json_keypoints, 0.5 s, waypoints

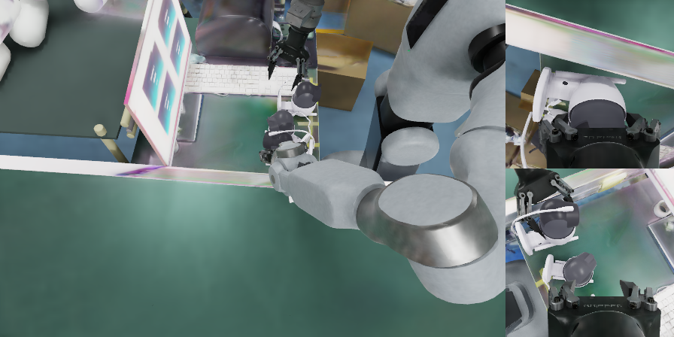R 364 -48 227, 21 22 -95, 89 -45 9, 71. L 351 102 119, 5 -65 -76, 96 23 -13, 86. Camera 399 600 947, 3 -46 -89, -100 -7 0
{"right": {"points": [338.5, -74.1, 341.1, 323.2, -27.8, 222.4, 404.0, -68.6, 230.8]}, "left": {"points": [344.6, 179.5, 210.3, 402.4, 114.2, 112.2, 299.9, 89.6, 125.8]}}

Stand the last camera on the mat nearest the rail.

{"right": {"points": [338.8, -73.8, 341.2, 323.8, -27.8, 222.5, 403.8, -68.1, 230.9]}, "left": {"points": [349.4, 166.9, 195.0, 399.8, 99.5, 98.5, 310.7, 88.7, 101.2]}}
